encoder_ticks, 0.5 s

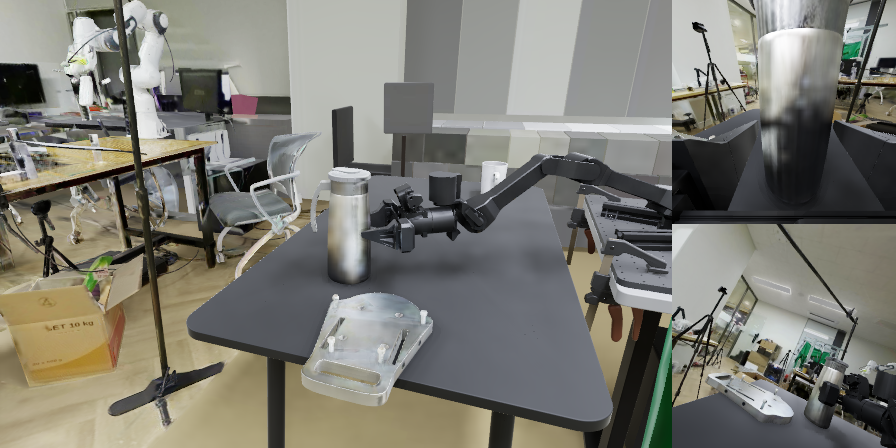R joints 32 161 124 35 0 0, 626 398 114, 84 54 -5, 54 -84 0, 86. Camera 281 1198 426, 43 -84 -33, -89 -45 -1
2416,3885,3456,2442,2045,2047,86

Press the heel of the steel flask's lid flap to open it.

2416,3856,3412,2457,2044,2047,86
